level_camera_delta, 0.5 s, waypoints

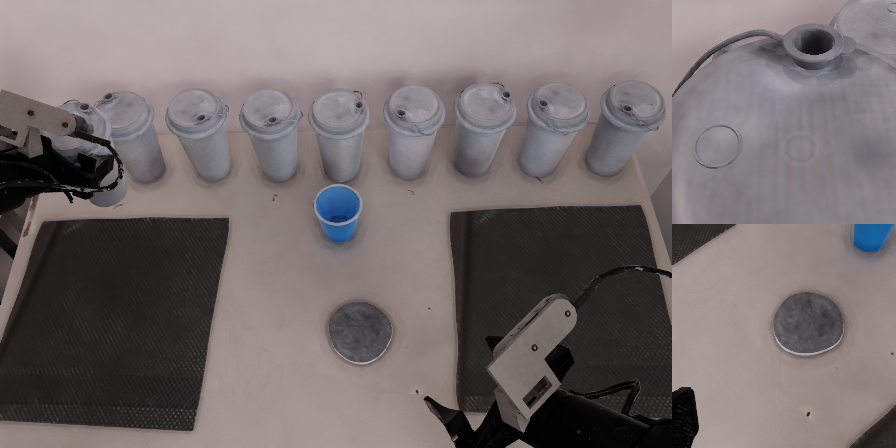R 117 643 198, -52 64 56, 74 1 67, 93. L -356 652 504, 27 63 73, 93 3 -37, 74. Camera 848, -3 86 52, 100 3 0

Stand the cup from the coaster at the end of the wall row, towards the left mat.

R500500500500500500501 L416539574499486493495
